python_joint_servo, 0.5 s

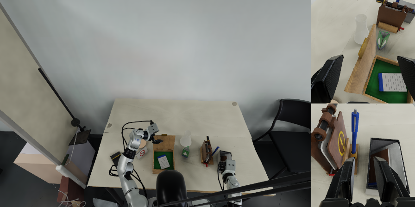R joints 14 -48 -45 -25 55 54 11, 258 -353 129, 89 -10 -43, -12 -99 0, 24. L joints -90 46 -35 23 -32 53 -65, 379 36 251, 25 -79 -56, -95 -30 -1, 72. Camera -116 59 1077, 68 0 -73, -1 -100 -1
right.servo_j([0.249, -0.835, -0.782, -0.433, 0.968, 0.940, 0.200])
right.gripper.move(0.024)
left.servo_j([-1.575, 0.807, -0.604, 0.408, -0.555, 0.916, -1.129])
left.gripper.move(0.072)

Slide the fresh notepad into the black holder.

right.servo_j([-0.379, -1.254, -0.319, -0.238, 1.164, 1.081, 0.411])
left.servo_j([-1.562, 1.071, -0.854, -0.220, -0.338, 0.725, -1.318])
left.gripper.move(0.078)
